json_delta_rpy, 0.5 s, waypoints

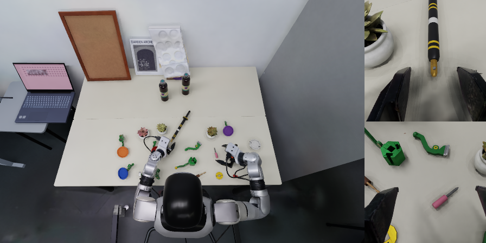R 274 -181 95, 33 73 -60, 90 -44 -4, 82. L 359 88 22, 77 -43 -47, -47 -88 2, 48. Camera -9 14 1030, 44 1 -90, 3 -100 1

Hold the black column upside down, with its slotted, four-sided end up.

{"left": {"position": {"x": 0.2, "y": -1.8, "z": 2.6}, "rotation": {"roll": -0.1, "pitch": -0.5, "yaw": -0.3}, "grip": 0.58}}
